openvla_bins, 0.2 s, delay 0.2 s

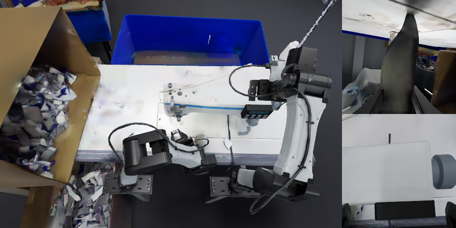R 328 -75 684, 3 -4 100, 100 4 -3, 98. L 22 85 860, -30 -64 71, -92 39 -4, 28. Camera 889, 0 -47 -88

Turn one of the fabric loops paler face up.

128 128 128 128 128 128 255 127 131 131 128 128 129 64
